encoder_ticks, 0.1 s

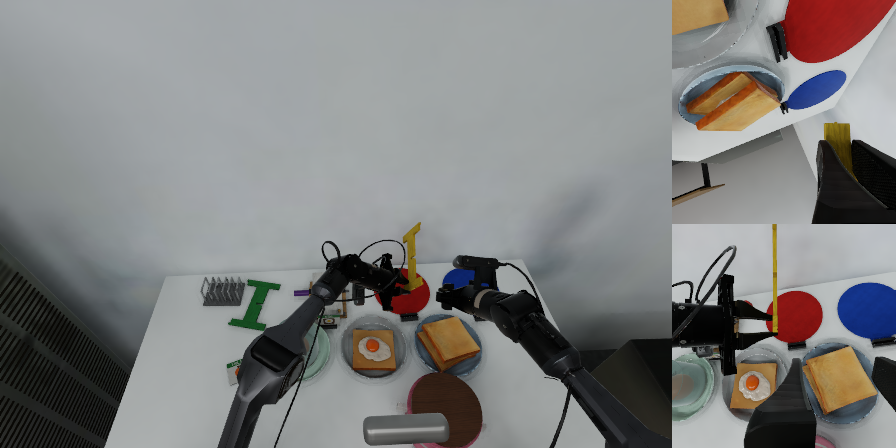R joints 17 71 -64 -8 44 27, 341 -215 271, 66 11 -74, -3 -98 -18, 60. L joints -34 133 -123 -39 51 -93, 437 -128 167, 18 -73 -66, 93 -11 36, 19. Camera -101 59 959, 70 -2 -71, -5 -100 -2
2241,2858,1324,1955,2546,2351,60,1665,3562,646,1599,2625,992,19

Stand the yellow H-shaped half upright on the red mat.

2281,2901,1299,1930,2519,2405,52,1665,3562,646,1598,2625,993,0
